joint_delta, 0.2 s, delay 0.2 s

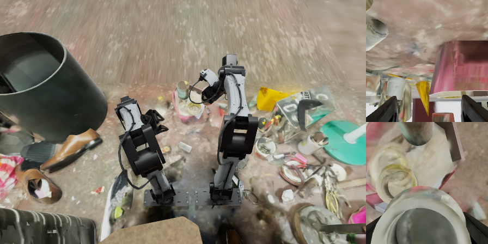R joints -5 108 101 -64 -23 -47, 430 -85 201, 32 36 -88, 72 -69 -2, 66. L joints 25 98 70 -66 43 -84, 310 128 130, 23 -65 -72, 94 35 -1, 56. Camera -123 26 923, 49 1 -87, -1 -100 -2

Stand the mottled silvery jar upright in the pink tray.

R533608661479511549484 L566430375531403565499
